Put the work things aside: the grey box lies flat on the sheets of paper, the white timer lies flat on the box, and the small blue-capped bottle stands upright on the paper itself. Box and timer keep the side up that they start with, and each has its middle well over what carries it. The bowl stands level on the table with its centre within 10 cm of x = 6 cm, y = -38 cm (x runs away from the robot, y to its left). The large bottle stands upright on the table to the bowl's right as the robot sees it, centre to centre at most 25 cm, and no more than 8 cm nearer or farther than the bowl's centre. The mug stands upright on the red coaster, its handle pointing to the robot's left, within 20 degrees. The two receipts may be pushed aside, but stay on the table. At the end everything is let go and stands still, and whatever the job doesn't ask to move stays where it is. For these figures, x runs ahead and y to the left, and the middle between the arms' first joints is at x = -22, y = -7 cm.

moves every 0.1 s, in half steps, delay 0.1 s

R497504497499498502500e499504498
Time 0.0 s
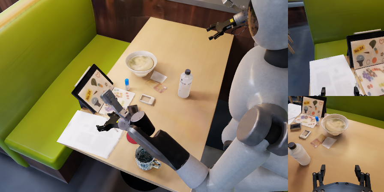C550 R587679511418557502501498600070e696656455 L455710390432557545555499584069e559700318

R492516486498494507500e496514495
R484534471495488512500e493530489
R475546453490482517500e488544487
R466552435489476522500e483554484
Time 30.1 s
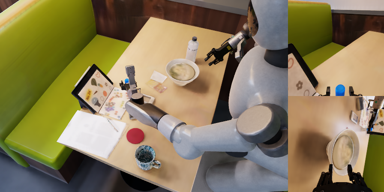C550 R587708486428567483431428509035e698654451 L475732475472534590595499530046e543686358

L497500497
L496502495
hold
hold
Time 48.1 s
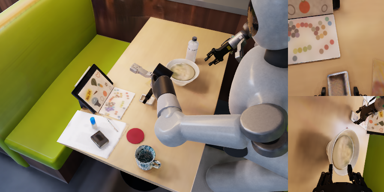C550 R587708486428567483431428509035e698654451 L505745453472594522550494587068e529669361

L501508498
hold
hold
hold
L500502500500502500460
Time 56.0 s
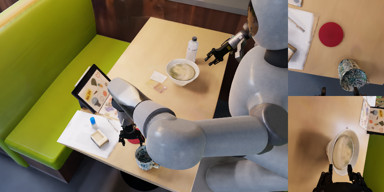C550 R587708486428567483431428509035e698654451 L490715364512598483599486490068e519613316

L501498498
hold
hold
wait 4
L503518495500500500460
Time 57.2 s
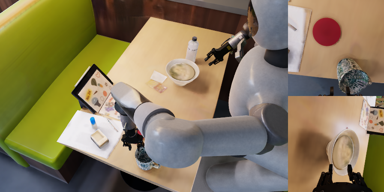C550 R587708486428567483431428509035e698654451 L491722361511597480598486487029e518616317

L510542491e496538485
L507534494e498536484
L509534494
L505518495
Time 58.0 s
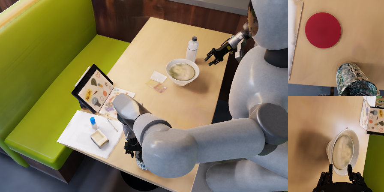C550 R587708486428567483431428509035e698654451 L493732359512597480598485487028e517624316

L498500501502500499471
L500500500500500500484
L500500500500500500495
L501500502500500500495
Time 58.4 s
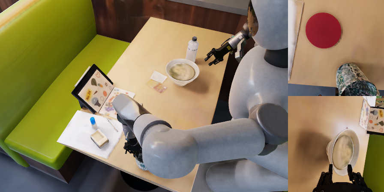C550 R587708486428567483431428509035e698654451 L493732359512597481598485487005e517624315

L501500502500500500495
L501484502
L500468500
L498460501
L498462499
L499478498
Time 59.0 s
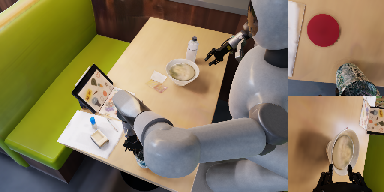C550 R587708486428567483431428509035e698654451 L493727359512597481598485487005e517621315

L499492498
hold
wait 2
L500498508500508500495
L498498517500516500495
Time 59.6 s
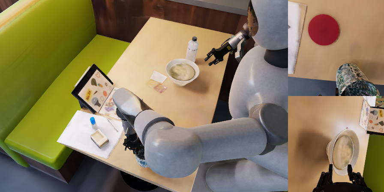C550 R587708486428567483431428509035e698654451 L493725359512597481598485486005e518619315

L498498532500526500495
L495498536500532500495
L495498543501538502495
L496498545501540502495
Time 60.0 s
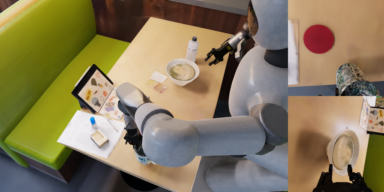C550 R587708486428567483431428509035e698654451 L493725366508597479593486467005e517618320

L498498546500542500495
L496498545500540500495
L494496545498540501495
L494496547498540501495
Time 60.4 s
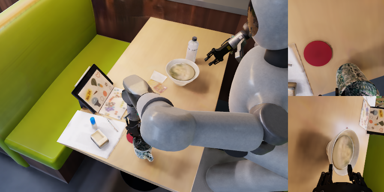C550 R587708486428567483431428509035e698654451 L492724375501598478579486441005e516617328

L494498547500540500495e499502534
L496498547500540500495e500504529
L499498548500540500495
L499498548500542500495
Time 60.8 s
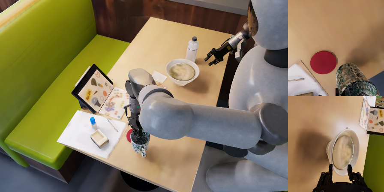C550 R587708486428567483431428509035e698654451 L491724384494597478558485420005e516617335

L497498549502542499495
L495498549502540499495
L497498549501540502495
L497498551501540502495
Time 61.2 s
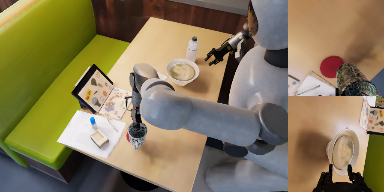C550 R587708486428567483431428509035e698654451 L490723393488597481531486406005e517616342

L498502546500538500495
L496506545500536500495
L500524529500524500495
L500540516500512500495
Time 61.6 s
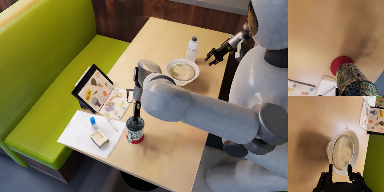C550 R587708486428567483431428509035e698654451 L489724402483597485505486401005e518617347

L501540504
L501530504
L501516502e495522495
L501506502e496514493
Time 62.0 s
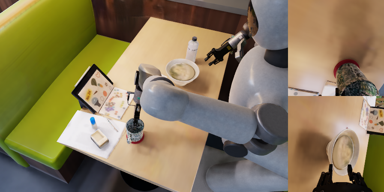C550 R587708486428567483431428509035e698654451 L489731403483597485501485401005e517621350

hold
hold
hold
L501500502502500499519
L501500502502500499519
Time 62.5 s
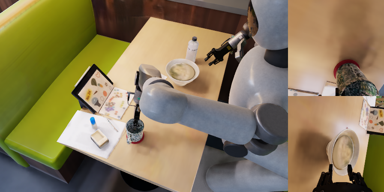C550 R587708486428567483431428509035e698654451 L489731403483597485501485401006e517623349

L500500500500500500515
hold
hold
hold
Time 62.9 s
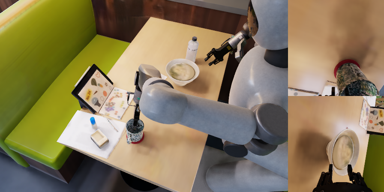C550 R587708486428567483431428509035e698654451 L489731403483597486501486401023e517622349

hold
L501482502
L501464504
L501432510
L501412510
L499402511
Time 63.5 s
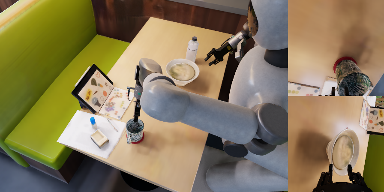C550 R587708486428567483431428509035e698654451 L490722404483597485501485401023e518617348

L502404508
L502426506e520444499
L499448504e522450504
L496472499
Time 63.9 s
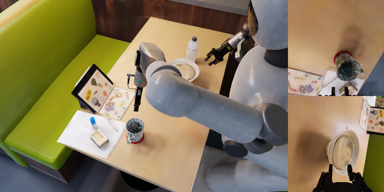C550 R587708486428567483431428509035e698654451 L491705406484598486502486401023e520608346

L498490499
hold
hold
hold
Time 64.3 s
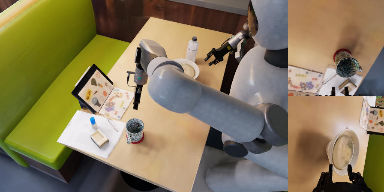C550 R587708486428567483431428509035e698654451 L491703406483597486501486401023e522605347

hold
hold
hold
hold
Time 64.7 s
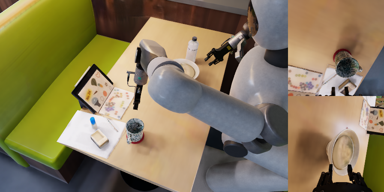C550 R587708486428567483431428509035e698654451 L491703406483597486501486401023e522605347

hold
hold
hold
hold
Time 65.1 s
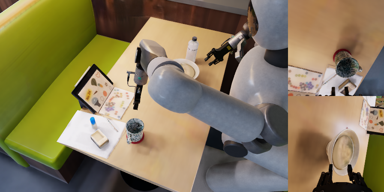C550 R587708486428567483431428509035e698654451 L491703406483597486501486401023e522605347

hold
hold
hold
hold
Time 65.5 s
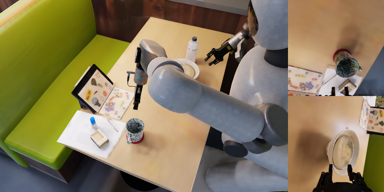C550 R587708486428567483431428509035e698654451 L491703406483597486501486401023e522605347

done
